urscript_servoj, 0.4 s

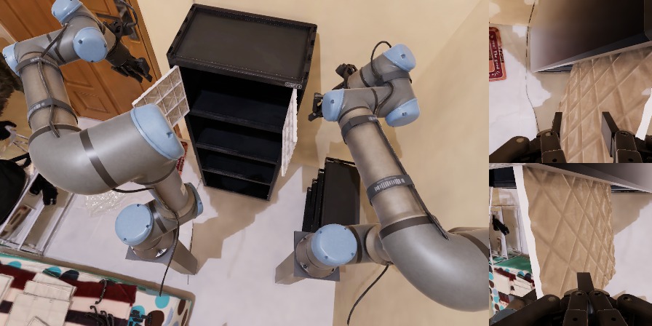R joints -79 -74 -115 -74 121 18, 389 -220 838, 1 52 -86, -10 -85 -51, 0. L joints -54 -87 -99 -89 68 42, 498 376 831, 15 -35 -92, -12 -93 34, 39. Camera -185 -33 1570, 46 2 -89, 9 -100 2
servoj([-1.3719, -1.2935, -2.0012, -1.2912, 2.1044, 0.3172]) # right
rq_move(255) # right
servoj([-0.9432, -1.5271, -1.7235, -1.5491, 1.1889, 0.7265]) # left
rq_move(143) # left

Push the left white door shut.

servoj([-1.3417, -1.3268, -2.0321, -1.2391, 2.1535, 0.3534]) # right
rq_move(254) # right
servoj([-0.9648, -1.5268, -1.7637, -1.5315, 1.1776, 0.7152]) # left
rq_move(141) # left
